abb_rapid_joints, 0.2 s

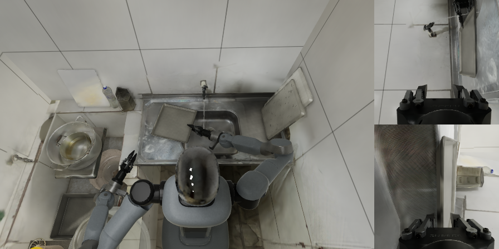R joints -3 47 -77 91 -29 0 21, 532 35 7, 50 84 -20, 6 20 98, 29. L joints 154 -57 -71 -121 55 -27 -42, 275 355 144, 91 -42 0, 0 0 -100, 49. Camera -172 15 1266, 50 2 -87, 0 -100 -2
T_ROB_R: MoveAbsJ [-2.9,47.0,-77.4,90.9,-28.6,0.4,21.4], vmax, fine, tool0;
T_ROB_R: g_MoveTo 29.0;
T_ROB_L: MoveAbsJ [153.8,-56.9,-70.9,-120.8,55.1,-27.1,-41.7], vmax, fine, tool0;
T_ROB_L: g_MoveTo 49.2;

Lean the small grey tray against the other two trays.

T_ROB_R: MoveAbsJ [-2.9,47.0,-77.2,91.0,-28.4,-0.1,21.3], vmax, fine, tool0;
T_ROB_R: g_MoveTo 0.0;
T_ROB_L: g_MoveTo 49.9;
